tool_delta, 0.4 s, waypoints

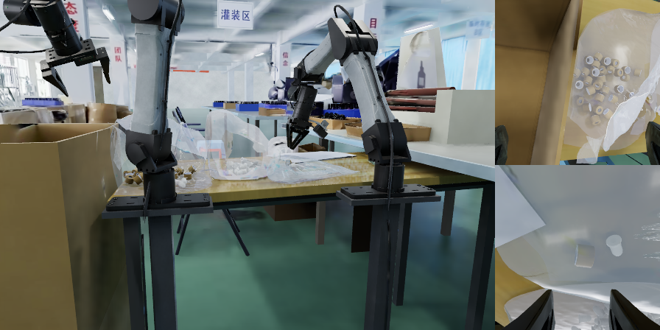R 150 149 1146, -28 96 0, 5 2 -100, 40. L -387 -37 843, 8 81 58, 90 -30 31, 97. Camera 220, 0 19 98, 100 0 0

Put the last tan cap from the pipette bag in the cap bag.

R504503508499500508499 L501501500500501500501
